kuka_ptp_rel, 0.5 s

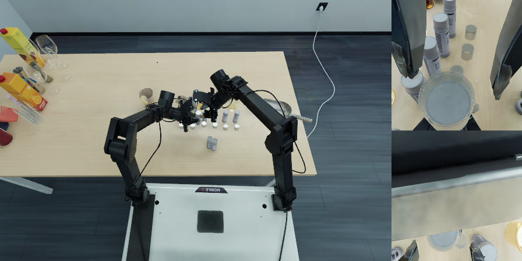R joints 34 121 116 -63 -27 -50, 359 40 150, -2 56 -83, 100 1 -2, 44. L joints -17 102 62 -14 50 47, 359 64 100, 14 -85 -51, -98 -18 2, 23. Camera -159 45 957, 47 3 -88, 3 -100 -1

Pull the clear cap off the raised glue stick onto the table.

R: PTP_REL {A1 1.46, A2 2.58, A3 3.15, A4 -0.18, A5 0.62, A6 1.28}
R: GRIP(0.0)
L: PTP_REL {A1 -0.08, A2 -0.31, A3 -0.19, A4 0.11, A5 -0.14, A6 0.08}
L: GRIP(0.0)
